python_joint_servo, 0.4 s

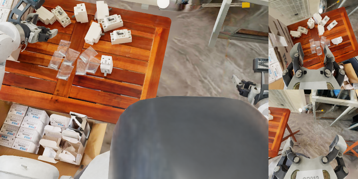R joints -100 -78 94 -127 -77 -4 64, 456 -241 202, 81 12 -57, 14 -99 0, 126. L joints 90 -45 -97 -94 37 -22 -57, 489 426 211, 65 -24 -72, -32 -95 3, 71. Camera 31 43 1138, 31 7 -95, 21 -98 0
right.servo_j([-1.742, -1.366, 1.635, -2.212, -1.350, -0.064, 1.119])
right.gripper.move(0.126)
left.servo_j([1.568, -0.782, -1.695, -1.642, 0.644, -0.380, -0.989])
left.gripper.move(0.071)

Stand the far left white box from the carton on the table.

left.servo_j([1.703, -0.777, -1.736, -1.787, 0.626, -0.258, -1.096])
left.gripper.move(0.070)
